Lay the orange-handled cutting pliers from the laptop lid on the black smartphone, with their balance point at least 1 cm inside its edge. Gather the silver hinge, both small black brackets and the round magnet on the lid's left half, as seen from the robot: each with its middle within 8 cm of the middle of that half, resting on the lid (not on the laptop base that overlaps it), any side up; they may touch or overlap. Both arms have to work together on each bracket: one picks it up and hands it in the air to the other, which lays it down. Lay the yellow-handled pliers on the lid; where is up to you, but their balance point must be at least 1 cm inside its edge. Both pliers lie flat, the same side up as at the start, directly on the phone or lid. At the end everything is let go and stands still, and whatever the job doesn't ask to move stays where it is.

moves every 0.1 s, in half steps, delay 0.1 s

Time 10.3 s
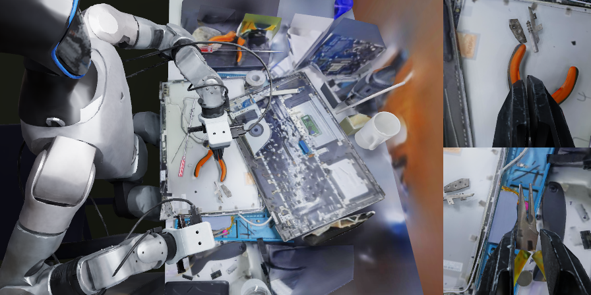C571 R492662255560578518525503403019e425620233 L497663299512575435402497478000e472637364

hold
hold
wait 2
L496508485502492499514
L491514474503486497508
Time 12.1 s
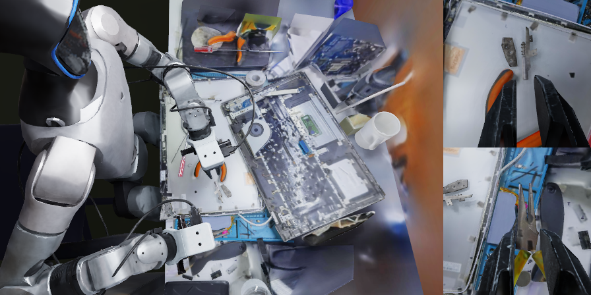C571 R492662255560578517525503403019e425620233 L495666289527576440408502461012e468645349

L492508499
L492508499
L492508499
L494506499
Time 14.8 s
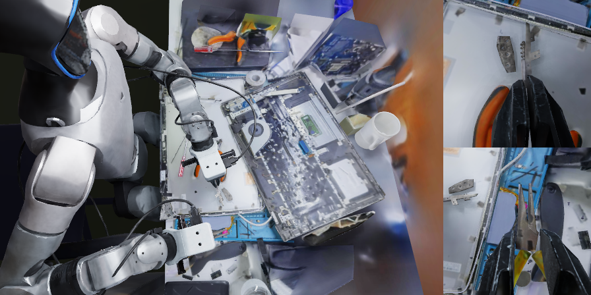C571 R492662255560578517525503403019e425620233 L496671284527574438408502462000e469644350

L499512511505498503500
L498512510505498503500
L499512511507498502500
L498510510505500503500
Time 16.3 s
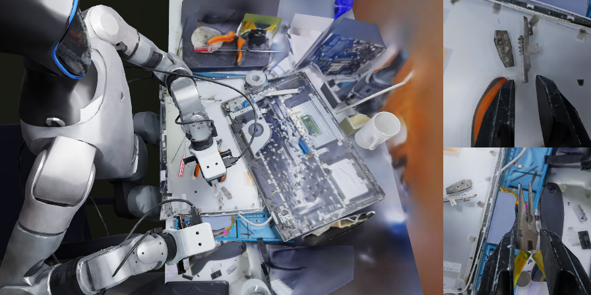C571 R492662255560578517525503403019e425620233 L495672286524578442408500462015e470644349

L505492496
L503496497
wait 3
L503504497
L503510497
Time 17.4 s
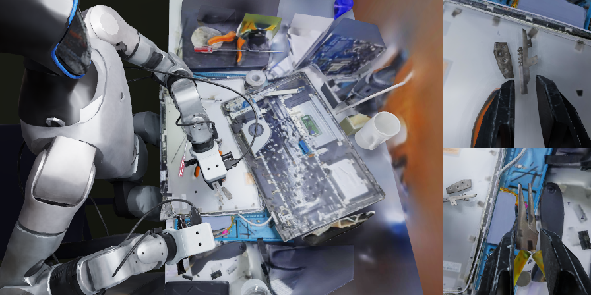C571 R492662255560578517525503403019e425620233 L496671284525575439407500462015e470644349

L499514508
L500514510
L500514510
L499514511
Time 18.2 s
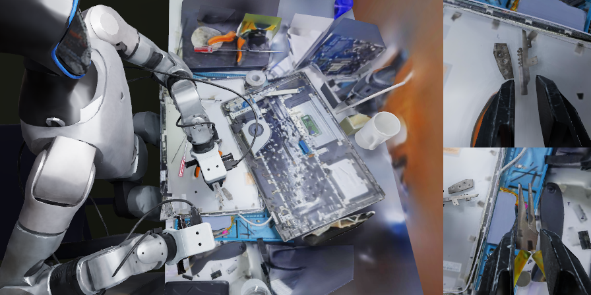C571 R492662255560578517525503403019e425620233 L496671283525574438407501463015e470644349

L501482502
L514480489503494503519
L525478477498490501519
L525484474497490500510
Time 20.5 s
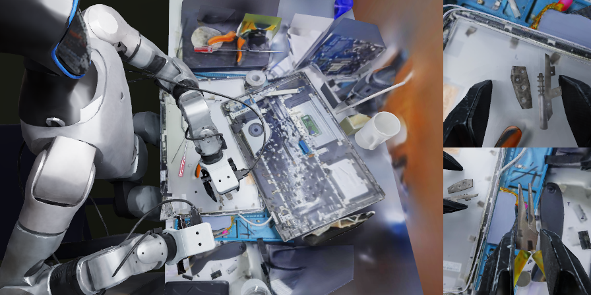C571 R492662255560578517525503403019e425620233 L502673279529576442410502457052e473642344

L497504503500500503487
L496504501500500503487
L494504499501500502487
L494502499501500502487
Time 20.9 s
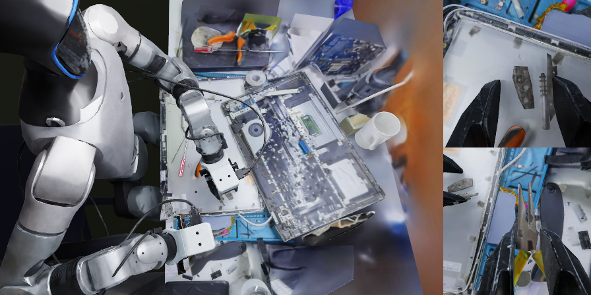C571 R492662255560578517525503403019e425620233 L503673279530575442410502456036e473642344

L494502499501500502487
L494502499500500503487
L496502501500500503487
L496502501501502502494
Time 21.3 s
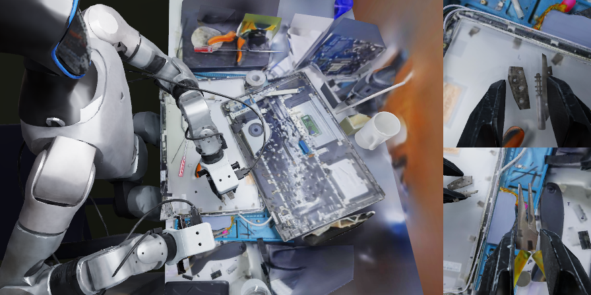C571 R492662255560578517525503403019e425620233 L503673279530575442410502456029e472642344

L494502499501502502494
L496502501501502502494
L496502501501502502504
L496502501
L496502501
L496502501
L496502501
L496502501
L496502501
L496484498
L497468497
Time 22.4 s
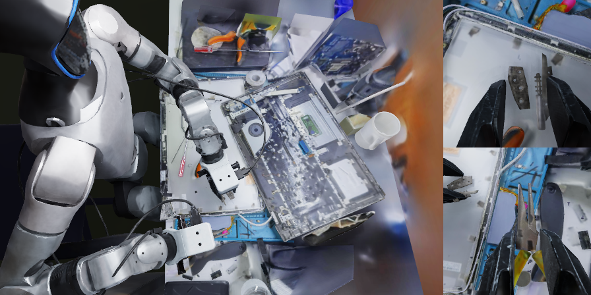C571 R492662255560578517525503403019e425620233 L502673279530576442410502456029e473642344

L495442507495506504500
L498416510486510501500
L501418507483512498500
R507500518497504500490 L493444526483514501500
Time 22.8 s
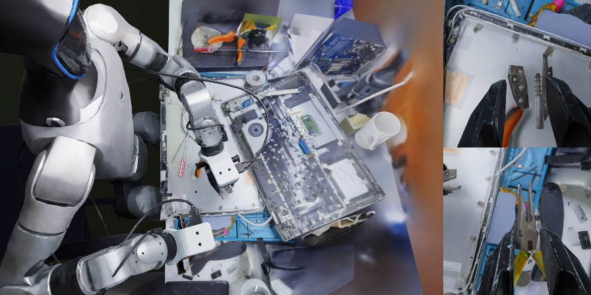C571 R492662255560578517525503403019e426620233 L501667282525577441409498459029e474640346

R514502533494508502490 L488466549483514501500
R511504545495508504490e547520495 L487472560483514501500
R504510546496508508490e551518497 L482470554480516501500e484476594
R505512547495510509490 L483472555479516499500e475472593
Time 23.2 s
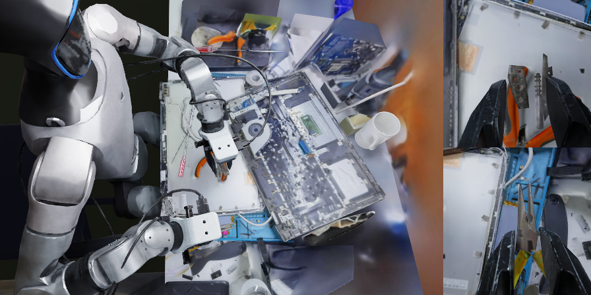C571 R496661259561578511520498402019e432623232 L499664294518575437406493465029e473638358

R509508549495510507490 L482476554479516499500
R502516547501510507490 L479478551485520497500
R503520544504510505490 L487480557490522490500
R507518543504510502490 L490484560495522488500
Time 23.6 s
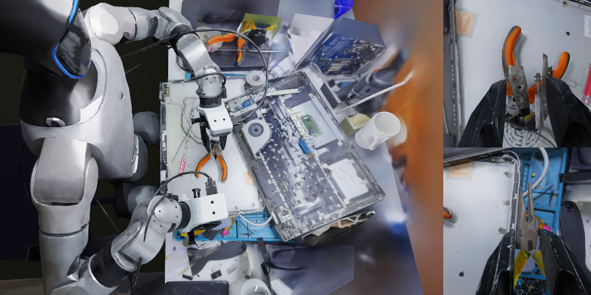C571 R499662266561579505514496401019e441628234 L495664306509572431404487474029e468633373

R510518544506510501490 L490488560499522486500
R509522542506510501490 L490488563502524483500
R510522538504510499490 L492492563503524485500
R510522528500508497490 L494498559504526483500
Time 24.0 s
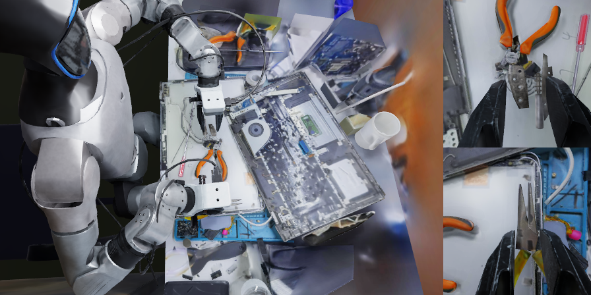C571 R501665274561579505507501400019e444635239 L492665319503573432401491486029e461626383

R508522522500506497490 L496504552504522483500
R506520516 L498506548504520483500
R506514513 L502502534501516486500
R505514512 L507508521501510489500
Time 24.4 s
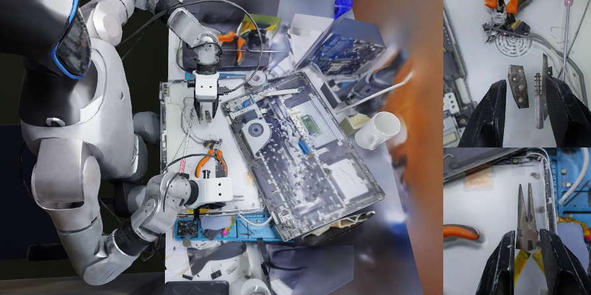C571 R502669276562578501502501400019e445639243 L489667329499576435400496498029e456622386

R503514510 L509512511498504491500
R502512509 L508514506499502493500
R500510510 L510510502498500494500
R500508510 L511508501498500494500
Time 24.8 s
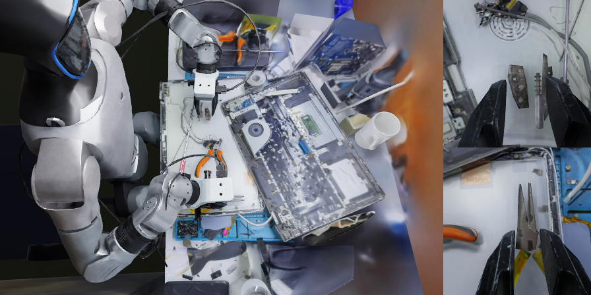C571 R502672277562578501501500400019e444640244 L488671332498576436400498501029e454622387

R500508510 L511508501498500494500
R500506510 L510502500496502493500
R500508510 L509502498496502493500
R500510510 L510502497496500495500
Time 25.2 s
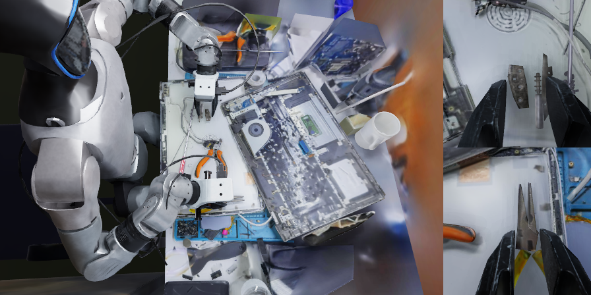C571 R502673277562578501502500400019e444640244 L488673332498577436400498501029e454624386

R499506508502498499514 L510498497496500495514
R500502510502498499509 L510494497498500494510
R500498510502498499507 L510494500499500496505
R500500510 L510496500
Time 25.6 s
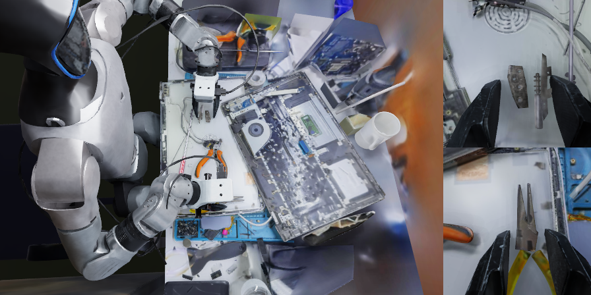C571 R502675277562578501501500400028e443640245 L488674332497576435400498502038e454624386

R499498508 L510496500
R499498508 L510494500
R499498508 L510496500
R501498507 L510496500
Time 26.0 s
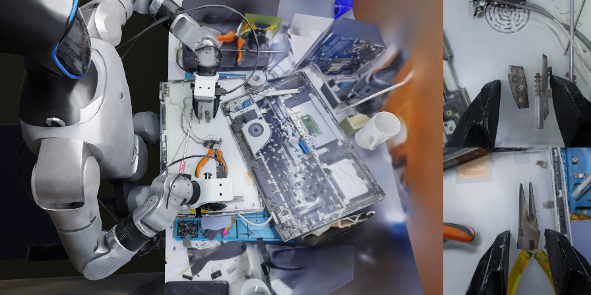C571 R502675277562578501501500400028e443641245 L488674332497576435400498502038e454624386

R501496504 L508496501
L506496501
L504496499
L503496500
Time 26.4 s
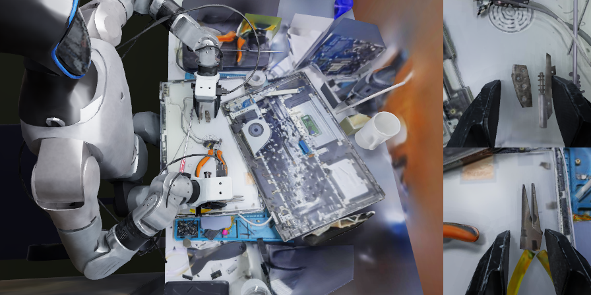C571 R502674278563578502502501400028e443641245 L489674332498576435400499501038e454624386

L502496499
hold
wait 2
R500474500 L499492498499500498504
R500448500 L499486498
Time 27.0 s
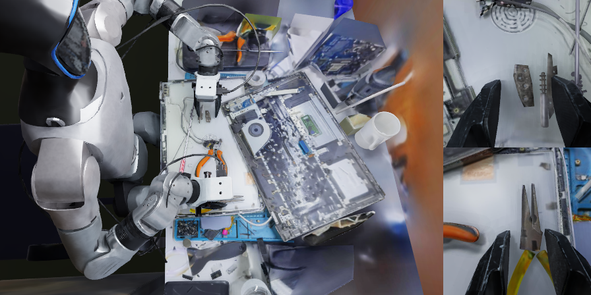C571 R502674278563578502502500400028e443640245 L489674332499576435400500501038e454624386

R494432474504508499492 L500466500500500500505
R487434443507518499492 L499452498
R483458423509522498490 L499442498498498501496
R483478423510520497494 L496440495497498503495
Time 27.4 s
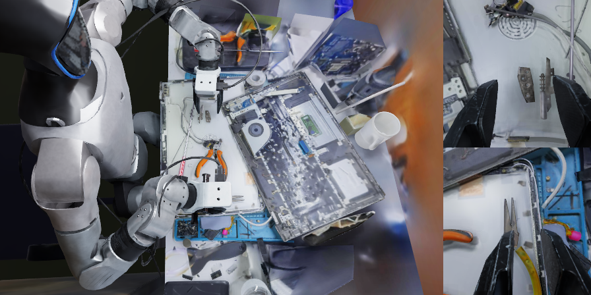C571 R501664271563577498496501400019e443637241 L490668333501576435400502501042e454621387

R485494419509518495500 L495440497
R496492441505512493500 L496458495
R489496442502510496495e455466486 L496480498
R475504438501510502495e447458486 L497496497
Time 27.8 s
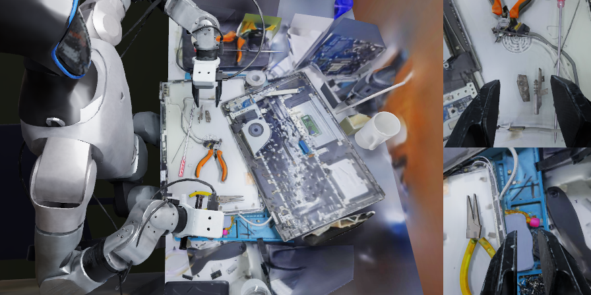C571 R498663260564577497488507401014e432630237 L490659332501576435400502501039e454616389

R462508425499512506500
R460508426499510511500
R453512427497506521500
R451514431498504525500
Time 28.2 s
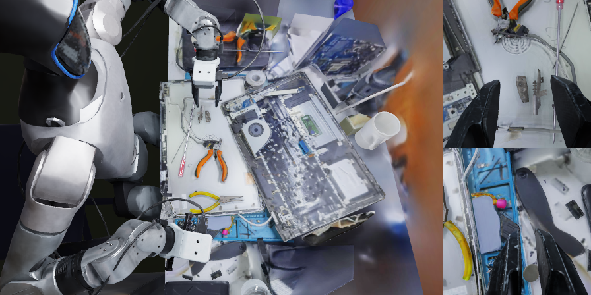C571 R490665250558581495484506402011e424623235 L490659332501576435400501501039e454616389

R466510455500504518500
R470508463500504516489
R468510467500504513489
R465512464499504514500
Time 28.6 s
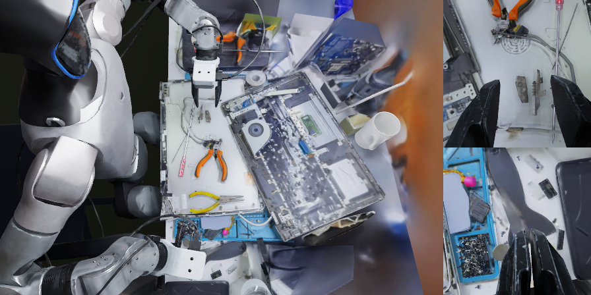C571 R484666243549587495483503401001e421617233 L490659332500576434400501500039e454616389

R472510466499504511500
R478508467498504510500
R480506470496504508500
R483504473495504507500
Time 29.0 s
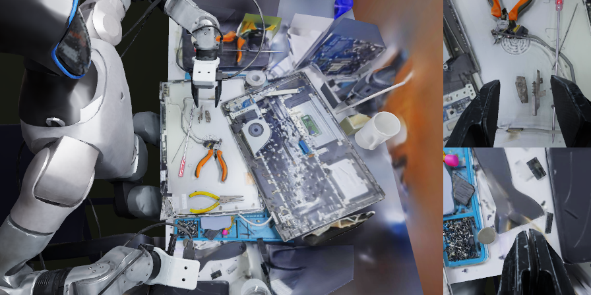C571 R480668240544590496483504401000e420615233 L490659332500575434400501501039e454616389

R483504476495504507500
R483506476496506508500
R481506474496506508500
R487504477497504505500
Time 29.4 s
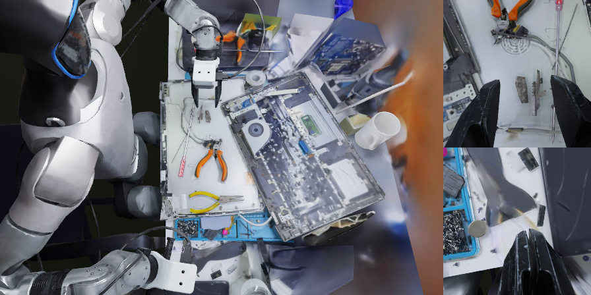C571 R477668238541591495483502402000e419614233 L490659332500575434400501501039e454616389

R490502482
R494502484
R493502485
R493502485497506503500
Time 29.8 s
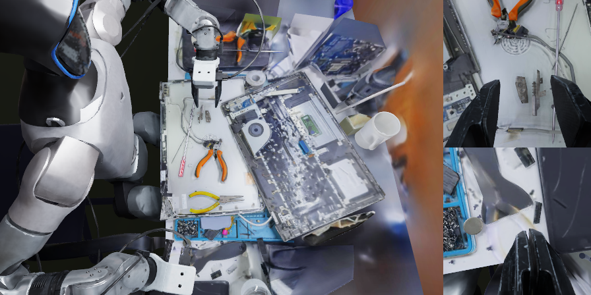C571 R477669237540591495483502401000e419613233 L490659332500575434400501501039e454616389

R493502485498506501500
R495500488
R498500494
hold
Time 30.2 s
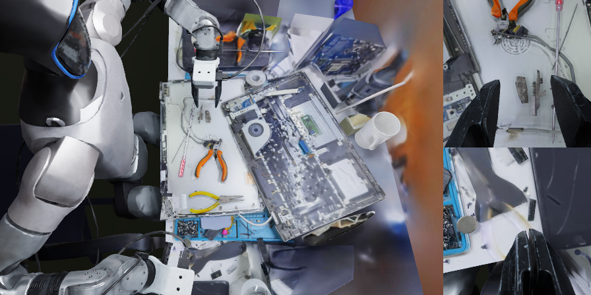C571 R476669236539592493481501402000e418613233 L490659332500575434400501501039e454616389

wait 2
R505514496
R509524495503500500500
R509530495
R505524496
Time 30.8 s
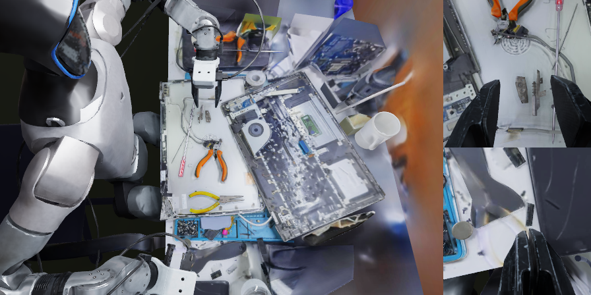C571 R477671235540591493481501402000e419614233 L490659332500575434400501501039e454616389

R504520499
R506518501
R507518502
R507518502
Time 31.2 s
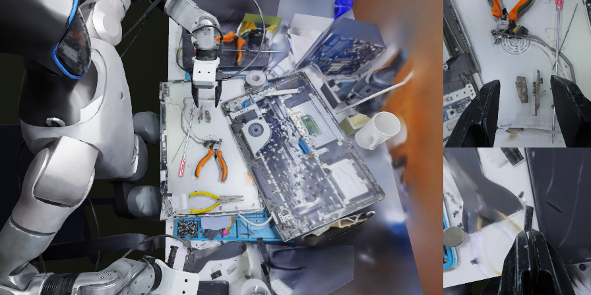C571 R478675234539592494480502402000e420616233 L490659332500575434400501500039e454616389

R505516503
R504514502
R504508502
R503504503
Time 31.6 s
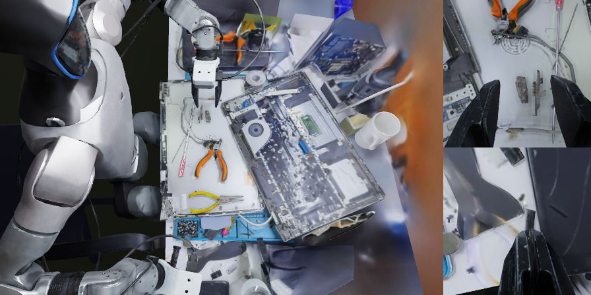C571 R479677234539592494480502402000e421618233 L490659332500575434400501500039e454616389

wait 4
R494502505
R488504505501498502500
R484502508
R479502512
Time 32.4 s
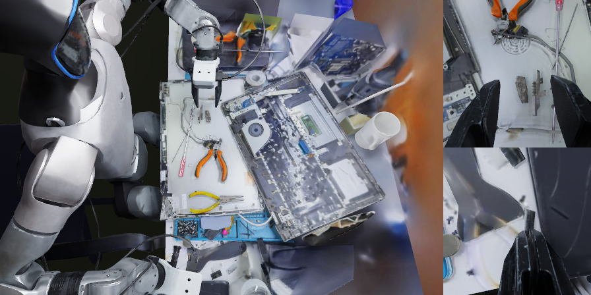C571 R479677234540591494480502402000e421618234 L490659332500575434400501500039e454616389

R480502516
R482502520
R488502520
R492502522
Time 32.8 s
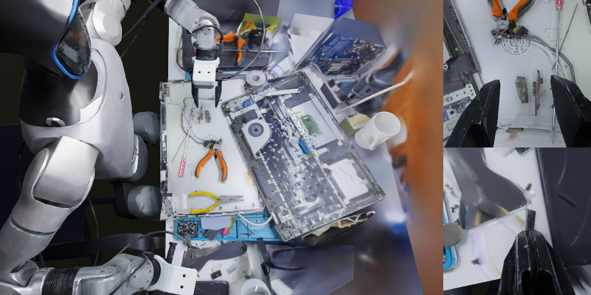C571 R477677236540591494481502402000e419618235 L490659332500575434400501500039e454616389

R493502516
R494502515
R495492509
R495480509
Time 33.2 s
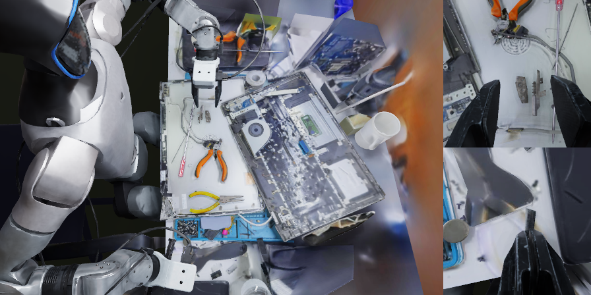C571 R476677238540591493481501402000e418618235 L490659332500575434400501500039e454616389

R493470504497500503500
R493462498488502502500
R494474499491502502519
R497484503497500500519
